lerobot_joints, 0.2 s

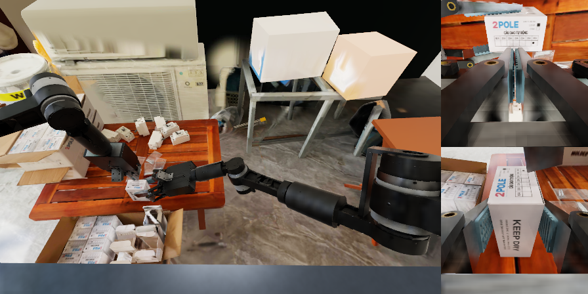R joints -38 115 -14 150 40 -108, 469 276 58, 0 91 -41, 100 0 1, 38. L joints 2 34 -106 103 -79 -51, 485 284 113, 25 0 -97, 0 100 0, 1. Torso joints 36. Base. Camera 112 2 704, 65 0 -76, 1 -100 0
{"right_j1.pos": -38.4, "right_j2.pos": 115.2, "right_j3.pos": -13.6, "right_j4.pos": 150.2, "right_j5.pos": 39.8, "right_j6.pos": -107.5, "right_grip.pos": 45, "left_j1.pos": 2.4, "left_j2.pos": 34.4, "left_j3.pos": -106.0, "left_j4.pos": 103.1, "left_j5.pos": -79.4, "left_j6.pos": -51.4, "left_grip.pos": 1, "t1.pos": 35.6, "forward.pos": 0.0, "left.pos": 0.0, "turn_left.pos": 0.0}

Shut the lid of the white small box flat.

{"right_j1.pos": -38.4, "right_j2.pos": 115.2, "right_j3.pos": -13.6, "right_j4.pos": 150.2, "right_j5.pos": 39.8, "right_j6.pos": -107.5, "right_grip.pos": 40, "left_j1.pos": -2.7, "left_j2.pos": 33.5, "left_j3.pos": -107.5, "left_j4.pos": 99.1, "left_j5.pos": -82.7, "left_j6.pos": -51.4, "left_grip.pos": 3, "t1.pos": 35.6, "forward.pos": 0.0, "left.pos": 0.0, "turn_left.pos": 0.0}
